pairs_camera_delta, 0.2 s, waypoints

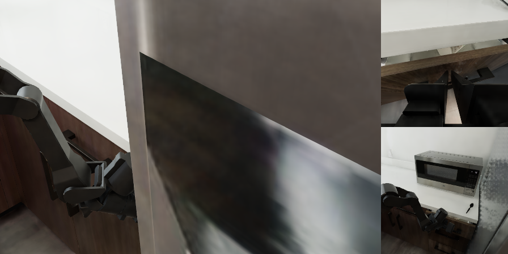R -46 180 1015, 67 26 70, 54 48 -69, 5. Camera 673, 0 -81 -58

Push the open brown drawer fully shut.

position x=+17 y=-11 z=+13 rotation rx=+0.0 ry=-1.6 rz=-1.2 grip=+1
